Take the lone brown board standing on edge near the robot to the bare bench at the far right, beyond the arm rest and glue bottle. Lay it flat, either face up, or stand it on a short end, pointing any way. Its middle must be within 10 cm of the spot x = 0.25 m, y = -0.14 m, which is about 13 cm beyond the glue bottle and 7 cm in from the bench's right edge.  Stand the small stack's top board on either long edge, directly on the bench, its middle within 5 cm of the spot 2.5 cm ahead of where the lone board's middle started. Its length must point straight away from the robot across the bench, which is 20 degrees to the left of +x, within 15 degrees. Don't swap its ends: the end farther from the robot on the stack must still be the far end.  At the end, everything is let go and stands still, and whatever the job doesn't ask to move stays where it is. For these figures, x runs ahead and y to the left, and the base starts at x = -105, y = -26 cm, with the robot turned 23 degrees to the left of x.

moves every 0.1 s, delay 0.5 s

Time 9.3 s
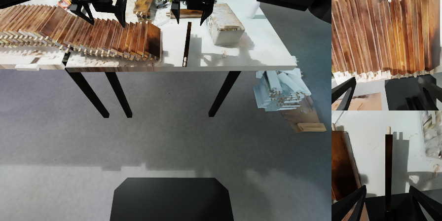C560 R519571371503598520599500486061e569511313 L454567365503597524599501486099e404511296

R501515497
R501513497
R501513496498500500460
R502512496498500500460
R502509497498501500460
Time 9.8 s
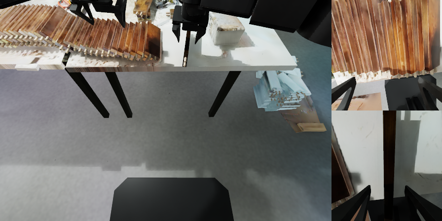C560 R518583366502599515599501485054e570518313 L454567365503597524599501486099e404511296

R502509498498501499479
R502509498499501499486
R503509498499501499486
R502509497498500500486
R502502497
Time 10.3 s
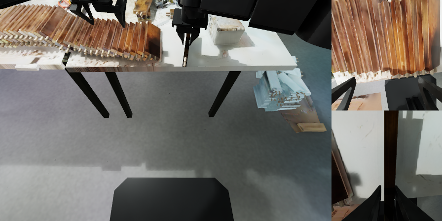C560 R518584366501599515599501486017e570519313 L454567365503597524599501486099e404511296

R502495497
R502480498
R502466499
R502455503
R500448504503499500490
R499457502503499500490
R499469500
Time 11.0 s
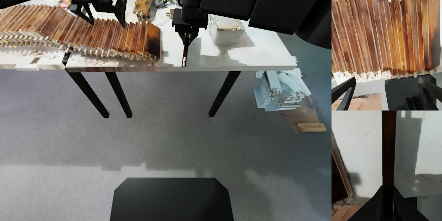C560 R518584365501599513599501485014e570517313 L454567365503597524599501486099e404511296

R499484498
R500491499e501489498
R500493499e501491498
R501491501
R500490501
